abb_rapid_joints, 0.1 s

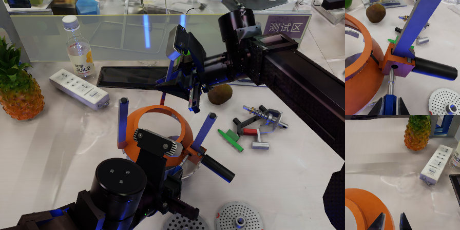R joints 16 132 123 -37 -56 -44, 501 -9 191, 12 90 -43, 99 -12 1, 14. L joints -49 94 50 18 -12 -11, 332 -34 138, 71 -54 -46, -55 -83 12, 12. Camera 71 -26 604, 65 -1 -76, -1 -100 0
T_ROB_R: MoveAbsJ [15.9,132.4,122.9,-37.4,-55.8,-43.7], vmax, fine, tool0;
T_ROB_R: g_MoveTo 14.2;
T_ROB_L: MoveAbsJ [-49.1,94.2,50.3,18.1,-11.7,-11.5], vmax, fine, tool0;
T_ROB_L: g_MoveTo 11.7;

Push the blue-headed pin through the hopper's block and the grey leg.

T_ROB_R: MoveAbsJ [16.0,132.2,122.6,-37.2,-55.7,-43.8], vmax, fine, tool0;
T_ROB_R: g_MoveTo 0.0;
T_ROB_L: MoveAbsJ [-48.8,95.5,52.2,17.6,-11.9,-11.5], vmax, fine, tool0;
T_ROB_L: g_MoveTo 0.0;
